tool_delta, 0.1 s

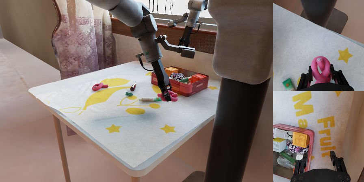R 257 241 1134, -26 96 -9, 59 23 77, 56. L 118 299 651, 38 91 -13, -30 -1 -95, 39. Camera 384, 0 40 92, 100 0 0

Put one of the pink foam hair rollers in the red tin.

R500500500500500500501 L509465498502500496490
